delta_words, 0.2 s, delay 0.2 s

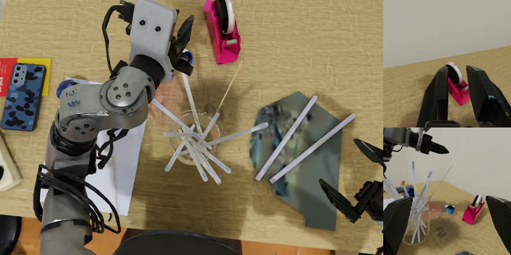R 250 431 33, -74 -10 67, 68 -8 73, 78. L 3 394 252, 43 23 87, 90 -5 -43, 19. Camera 701, 4 98 20, 100 -4 0

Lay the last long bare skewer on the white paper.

R right 0 open 1 L right 22 up 6 near 23 tipaway 3 cw 3 tipright 2 open 1
